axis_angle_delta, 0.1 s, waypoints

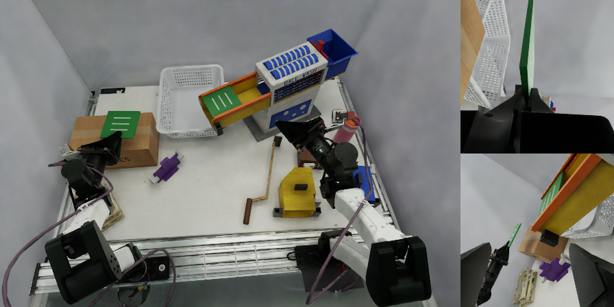R 324 -175 283, 85 50 17, 38 -35 -85, 83. L 369 340 225, 99 -11 -1, 1 1 100, 5. Camera -141 10 932, 51 -3 -86, -7 -100 -1

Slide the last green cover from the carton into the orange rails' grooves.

right position: 0.0 0.0 0.0; rotation: -0.85 0.21 -0.49 0.9; gripper: 8.4
left position: 1.7 -4.4 2.7; rotation: -0.16 -0.13 -0.98 18.2; gripper: 0.0
